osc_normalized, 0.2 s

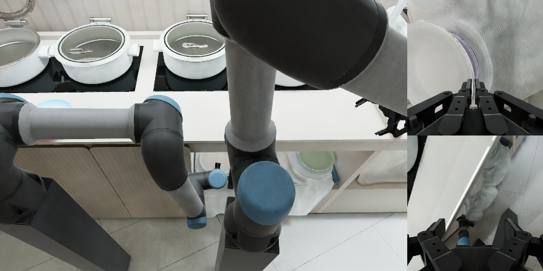R 275 -632 767, 28 21 -94, -75 -56 -35, 85. L 383 -222 151, 52 3 -85, -85 4 -52, 5. Camera -243 -224 1323, 59 6 -80, 10 -99 0

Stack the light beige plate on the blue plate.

[0.000, 0.000, 0.000, 0.000, 0.000, 0.000, -1.00, -0.213, -0.028, 0.223, 0.017, 0.096, -0.186, 1.00]
